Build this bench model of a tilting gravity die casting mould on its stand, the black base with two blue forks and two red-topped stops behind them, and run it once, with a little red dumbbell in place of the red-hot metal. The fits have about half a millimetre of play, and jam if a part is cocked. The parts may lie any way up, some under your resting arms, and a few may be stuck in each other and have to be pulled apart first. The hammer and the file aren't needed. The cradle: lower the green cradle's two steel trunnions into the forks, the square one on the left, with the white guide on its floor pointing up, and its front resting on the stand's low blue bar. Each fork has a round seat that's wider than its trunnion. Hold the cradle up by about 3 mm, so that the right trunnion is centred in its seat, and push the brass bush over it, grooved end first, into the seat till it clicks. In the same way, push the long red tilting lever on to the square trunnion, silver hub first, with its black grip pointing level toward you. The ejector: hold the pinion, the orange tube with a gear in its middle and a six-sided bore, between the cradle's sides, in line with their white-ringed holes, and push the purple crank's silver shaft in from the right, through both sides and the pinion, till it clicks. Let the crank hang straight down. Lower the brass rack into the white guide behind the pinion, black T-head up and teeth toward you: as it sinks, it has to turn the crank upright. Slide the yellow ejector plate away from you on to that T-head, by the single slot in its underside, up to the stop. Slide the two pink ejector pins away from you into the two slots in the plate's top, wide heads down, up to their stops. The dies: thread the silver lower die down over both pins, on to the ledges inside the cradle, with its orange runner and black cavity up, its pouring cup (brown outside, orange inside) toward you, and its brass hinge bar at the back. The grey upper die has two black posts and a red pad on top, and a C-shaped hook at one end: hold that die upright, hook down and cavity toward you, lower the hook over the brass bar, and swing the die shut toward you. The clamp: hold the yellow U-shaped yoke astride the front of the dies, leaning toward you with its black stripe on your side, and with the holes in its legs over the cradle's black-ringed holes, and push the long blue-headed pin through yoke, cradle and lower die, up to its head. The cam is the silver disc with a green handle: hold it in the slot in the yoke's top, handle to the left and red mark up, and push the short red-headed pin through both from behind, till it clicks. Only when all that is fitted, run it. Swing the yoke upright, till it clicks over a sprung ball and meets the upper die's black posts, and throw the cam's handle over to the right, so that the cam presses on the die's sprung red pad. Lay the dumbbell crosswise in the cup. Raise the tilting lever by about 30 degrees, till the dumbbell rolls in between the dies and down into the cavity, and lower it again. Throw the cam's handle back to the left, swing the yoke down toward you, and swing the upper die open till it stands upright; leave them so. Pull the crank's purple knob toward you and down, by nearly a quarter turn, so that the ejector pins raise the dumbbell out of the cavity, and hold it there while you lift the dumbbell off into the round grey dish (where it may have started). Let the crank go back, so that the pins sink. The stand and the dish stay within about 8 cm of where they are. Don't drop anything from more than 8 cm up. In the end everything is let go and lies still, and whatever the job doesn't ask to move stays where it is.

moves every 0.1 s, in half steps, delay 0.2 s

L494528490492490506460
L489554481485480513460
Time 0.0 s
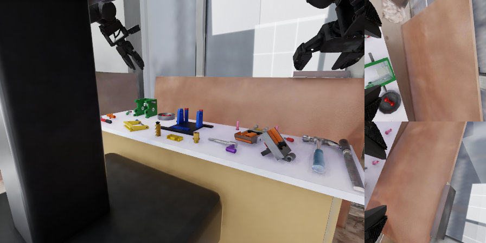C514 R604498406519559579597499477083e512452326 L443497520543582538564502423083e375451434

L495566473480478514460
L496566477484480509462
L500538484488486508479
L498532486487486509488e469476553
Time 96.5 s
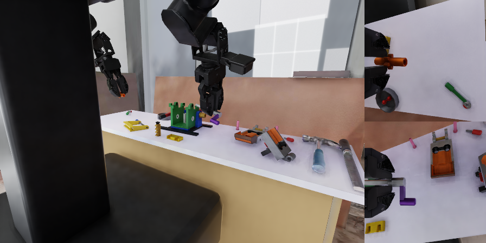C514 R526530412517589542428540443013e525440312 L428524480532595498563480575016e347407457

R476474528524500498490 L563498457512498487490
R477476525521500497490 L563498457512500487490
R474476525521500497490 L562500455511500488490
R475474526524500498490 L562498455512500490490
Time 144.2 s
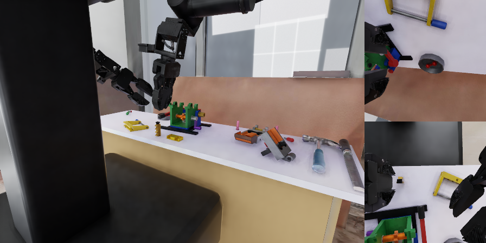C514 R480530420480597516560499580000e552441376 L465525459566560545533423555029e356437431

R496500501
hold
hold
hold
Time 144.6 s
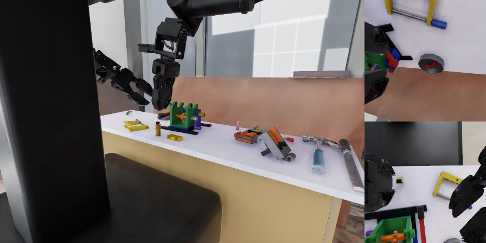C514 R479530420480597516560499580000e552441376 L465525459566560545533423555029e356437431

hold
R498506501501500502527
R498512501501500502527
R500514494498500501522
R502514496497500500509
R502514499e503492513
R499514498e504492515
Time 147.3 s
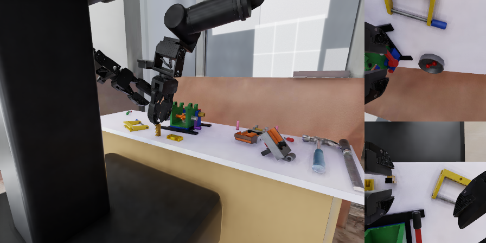C514 R477544422478596517560499580026e550442380 L465525459566560545533423555029e356437431

R498500494
R498500494
R496500495
R496500495
R498500494497500500474
R498500494498500501474
R499500498500502500482
R499502496500502500490
R499502496500500500490
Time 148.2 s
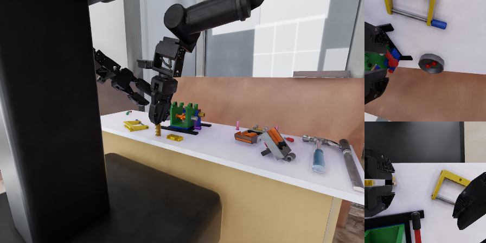C514 R476544422478596517560500580011e550442380 L465525459566560545533423555029e356437431

R499500496498500501490
R500456494
R500412494
R498432510
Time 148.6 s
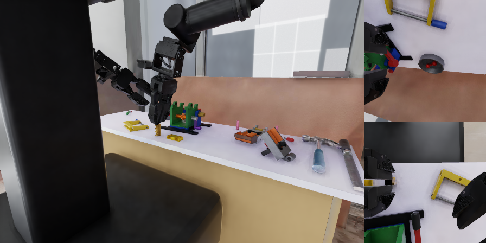C514 R476542421478596516560500580011e550442380 L465525459566560545533423555029e356437431

R499476511
R504498499
hold
hold
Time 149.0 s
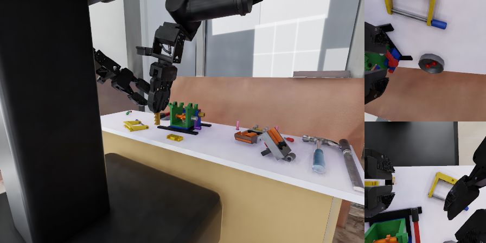C514 R476533422478596516560500580011e552441380 L465525459566560545533423555029e356437431

hold
R518484519501498502490 L501502502506508500500
R535468538503496503490 L503502503512518498500
R543460553505496503490 L501504507514522498500
R541466554504496505490 L499504508514522501500
R544474555504494505490 L501502507514522501500
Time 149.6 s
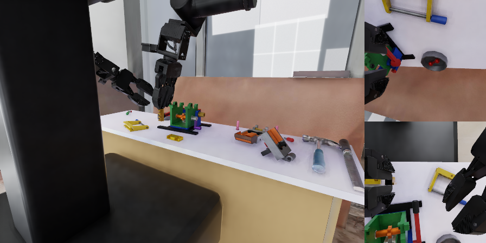C514 R480529426476596516559501581011e555436381 L466526459570557542536420548029e356436433

R548480556505494503490 L502502506513522500500
R549488555504496505490 L501504504513522500500
R549494555504496505490 L501504507514522498500
R552498555503496503490 L501504507514522498500
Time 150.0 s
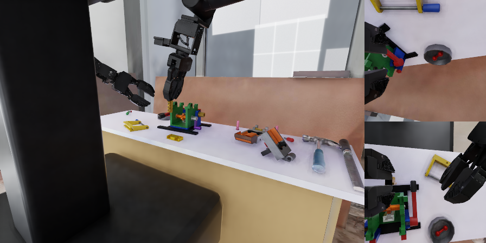C514 R488523437471594518555501583011e562427384 L467526460577553536543416534029e355434439

R551508554503496503490 L501504507514522501500
R551518554504496505490e506492500 L501504507514522501500
R549522545503498503490e502500499 L501502507513520500500
R530516527 L498502504507512499500
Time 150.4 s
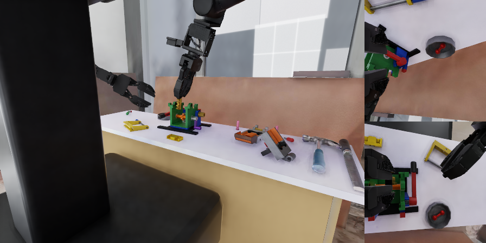C514 R498523449467592520552500586011e565421386 L467527460582550528546413518029e356433444

R511506509 L501502504512518498500
L503504503517528499500
R496500501 L500506513521530500500
R496500501 L502504512520532499500
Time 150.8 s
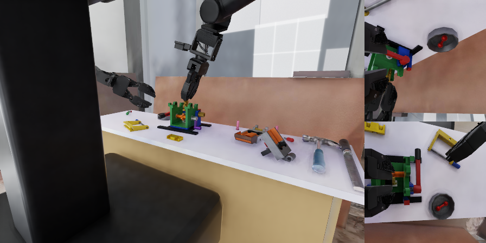C514 R503526454466592520552500586011e565421386 L468527460586547520547412504029e357433447

L503504510520532499500
L503506513521532500500e510502518
L503504510520532499500e511502517
L504502515521530497500
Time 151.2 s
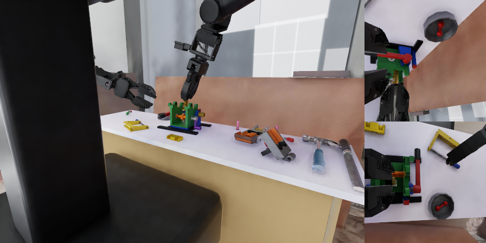C514 R503526454466592520552500586011e565421386 L469528461590544505544412480029e359432453

L506502513521530497500
L505504509520532499500
L505506509520532499500
L506504510520532499500
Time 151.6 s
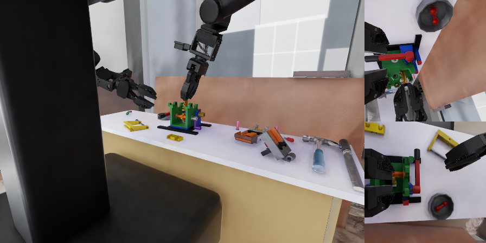C514 R503526454466592520552500586011e565421386 L470529463590543491536417458029e362433457

L505504509519532497500
L506502510519530497500
L506504510520530499500
L506504508520532499500
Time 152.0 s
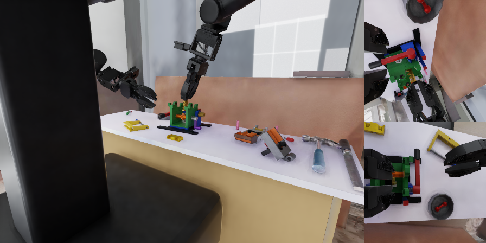C514 R503526454466592520551500586011e565421386 L470530464586544476522424440029e366433462

R500498500 L506504510520532499500
L505504509520532499500
L508502509519532497500
L506504508519532497500
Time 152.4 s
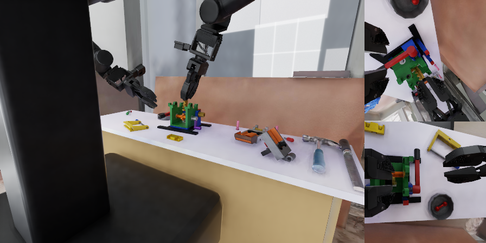C514 R503526454466592520551500586011e565421386 L471531465579548463506433426029e371434466

R498498501 L505504509520532499500
L505504509520530499500
L506504508520530499500e523508509
L506504508519532497500e525508508
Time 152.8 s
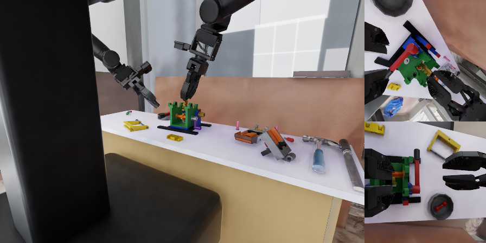C514 R503526454466592520551500586011e565421386 L472532466570554452486444418029e376435470

L506498508512518498500
L505498506504504499500
L499500498
hold
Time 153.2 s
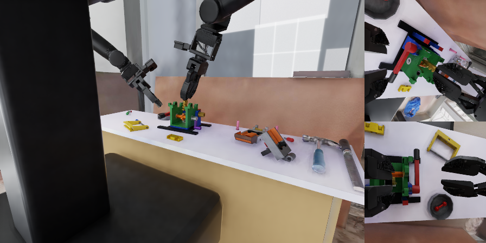C514 R503525454466592520551500586011e565421387 L473533467562558447472453416029e380435472

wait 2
R500506500495500494490
R500512500490500485490
R500508503492500488490
R501504504
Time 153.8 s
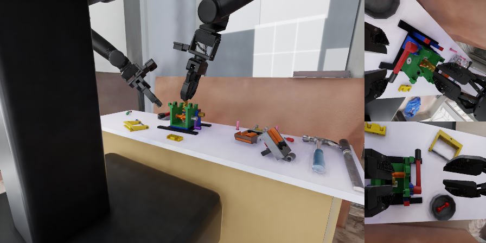C514 R503526454469594517552501586011e564421388 L473533467562558447472453416029e380435472

R507506502
R503510500
R500514500
R496516495
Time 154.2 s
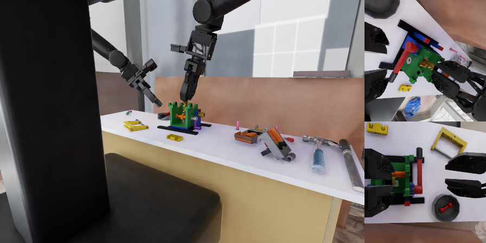C514 R503527455473595515552501586011e562422392 L473533467562558447472453416029e380435472

R496516495
R500500500
R500500500
hold
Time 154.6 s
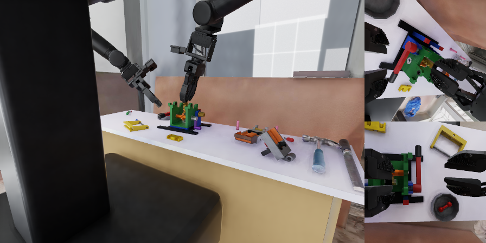C514 R503528456472595516552501586011e561422392 L473533467562558447472453416029e380435472

hold
hold
hold
R502500493501502502490
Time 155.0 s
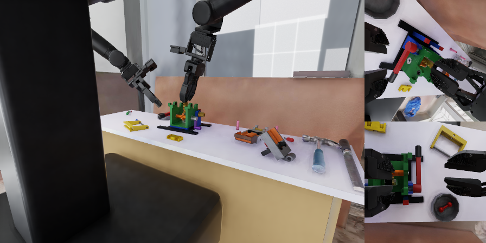C514 R503528456473595515552501586011e561422393 L473533467562558447472453416029e380435472

R504498489
R502498490500502503490
R499498496
hold
hold
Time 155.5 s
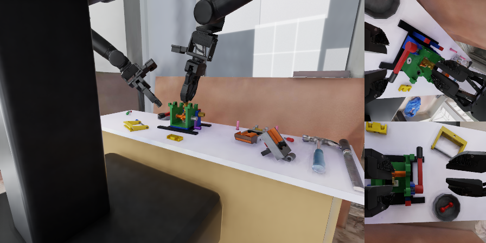C514 R503528454472595516553501585011e562422391 L473533467562558447472453416029e380435472

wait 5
R500504500
R500510500
R500514500
R499514498
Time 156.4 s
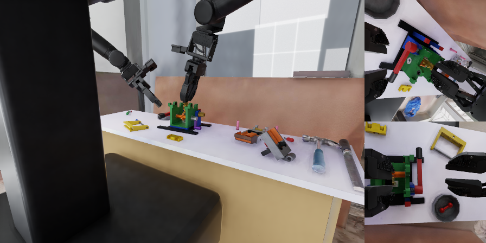C514 R503528454471594516553502585011e562422391 L473533467562558447472453416029e380435472

R499514498
R500514500
R499516498
R499516498
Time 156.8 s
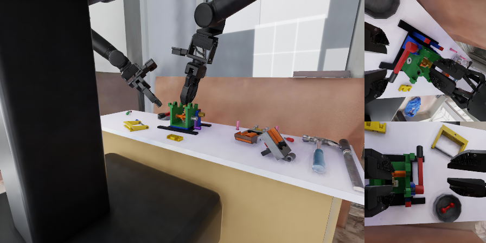C514 R503531454471594516553502585011e562423391 L473533467562558447472453416029e380435472

R499514498
R500514500500500497490
R499516498
R499514498
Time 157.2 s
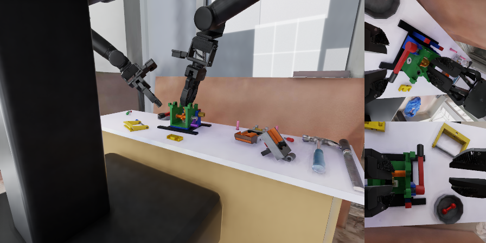C514 R503533454472595516553501585011e561425391 L473533467562558447472453416029e380435472

R500514500
R500516500
R499514498
R499514498
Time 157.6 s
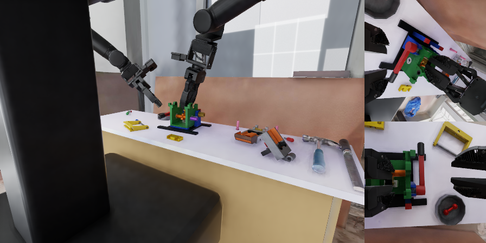C514 R503536454472595516553501585011e560426391 L473533467562558447472453416029e380435472

R500516500
R499514498499500498490
R499508498
R500504500
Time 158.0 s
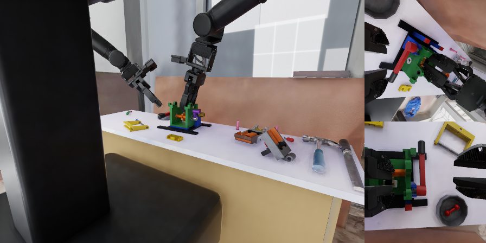C514 R503538454472595516553501585011e559427391 L473533467562558447472453416029e380435472

hold
hold
hold
R499502498500500500515 L500500500500500500514
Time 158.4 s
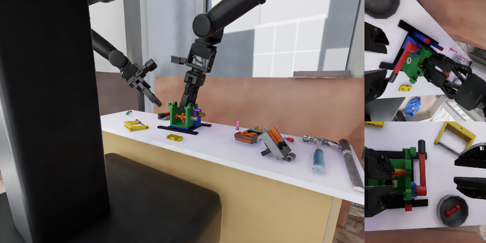C514 R503539454473595516553501585011e558427392 L473533467562558447472453416029e380435472

R499502498500500500515 L500500500500500500514
R500502500500500500512 L500500500500500500510
R500500500500500500505
hold
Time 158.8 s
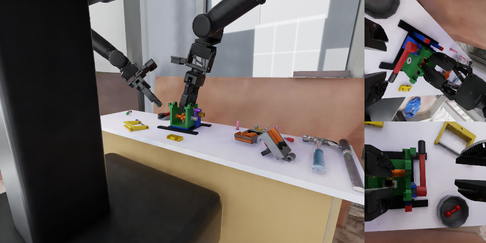C514 R503539454473595516553501585022e559427392 L473533467562558447472453416040e380435472

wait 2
R512460492 L509464474510506505500
R525418486 L518428448519512507500
R551414483 L534414426525518508500
R562430474 L532428417528520511500
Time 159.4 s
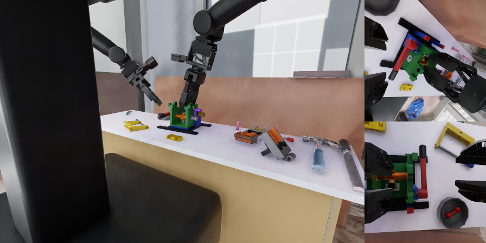C514 R504534452472595515553502585024e561425390 L473529464559563449472457414042e378433473

R568466463e541468434 L532448420525520508500
R562488465e529480436 L528470434522516507500
R554500462 L525482440519514507500
R532500478 L529492436521516506500
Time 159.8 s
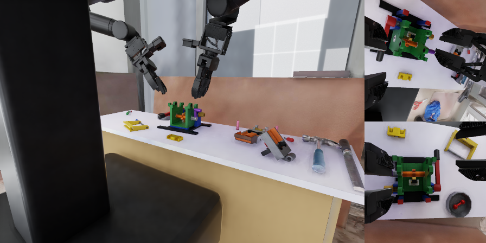C514 R517523446473595516553501585024e570416380 L479517449547576455464471411042e376428476

R512498495 L530506433523516509500e562552487
R500496503 L528506434518514509500e564552482
L528514437515512505500
L525530442519512507500
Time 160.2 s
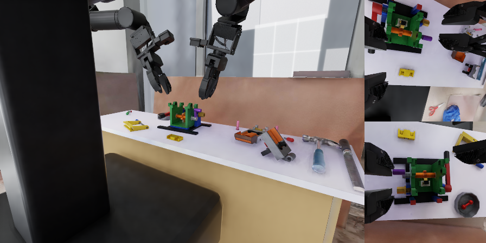C514 R522523442473595516553502585024e572414374 L483517437537586464456482412042e387435475

L525534437519514507500
L523542441516514507500
L520550449515512508500
L516548455515510508500
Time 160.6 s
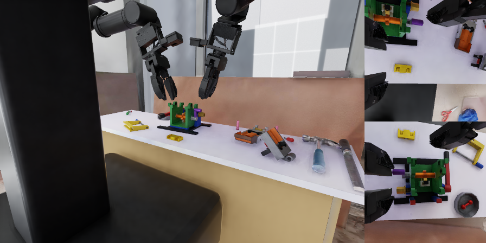C514 R522523442473595516553501585024e572414374 L488524426530592474450492414042e401445470

L512532468511508504500
L509528474507506502500
L507532481505504503500
L507528478505504503500
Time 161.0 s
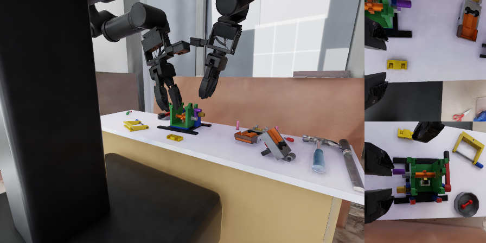C514 R522523442473595516553501585024e572414374 L491532418525595480444497417042e412450464

L505524485504502502500
L504518486504502502500e523500496
L504516489e523498499
L508510491503504500500
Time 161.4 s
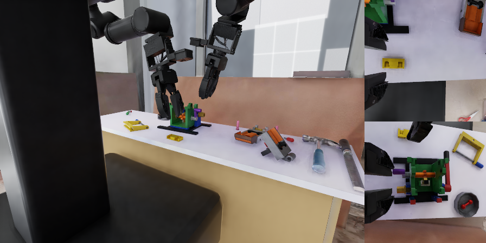C514 R522523442473595516553501585024e572414374 L492538415523596483443499418042e416451461

L503510495
L505508493
L506508495503500500500
L505508493
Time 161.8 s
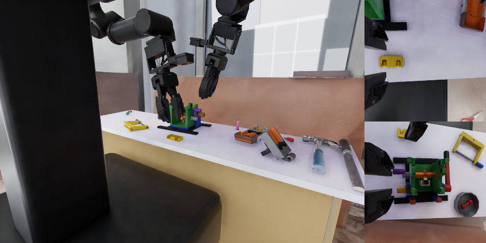C514 R522523442473595516553501585024e572414374 L493540414522596485442500419042e419451460

L502506493501502502500
L500504497
hold
hold
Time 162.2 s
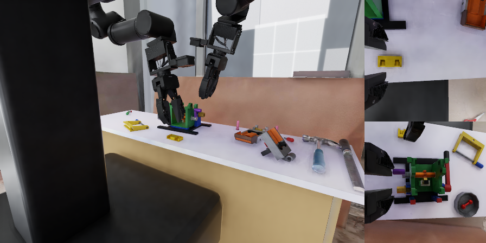C514 R522523442473595516553501585024e572414374 L493542413521597486441501419042e421452459

hold
L503504497
L503508497
L503510497
L503510497
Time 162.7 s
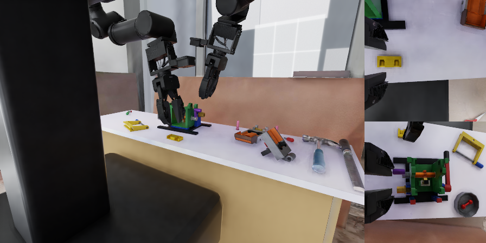C514 R522523442473595516553501585024e572414374 L494542413521597486441501419042e421452459

L502510496498500501500
L502510496
L503512497
L503510497
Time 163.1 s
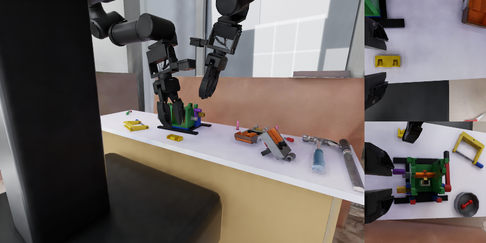C514 R522523442473595516553501585024e572414374 L494545412521597486441500419042e422452459

L503510497e512494505
L505510496498500501500e514494507
L504510502
L503510497
